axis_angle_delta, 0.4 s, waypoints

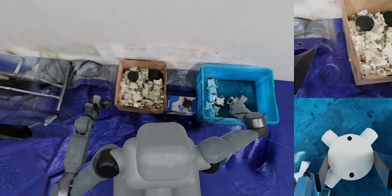R 418 -686 54, 38 -33 -86, -67 -74 -1, 58. L 413 334 361, 76 -21 -61, -25 -97 2, 101. Camera 19 40 1552, 30 0 -96, -4 -100 -1

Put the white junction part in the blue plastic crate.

right position: -0.2 0.0 -2.8; rotation: -0.42 0.83 0.36 0.2; gripper: 1.8
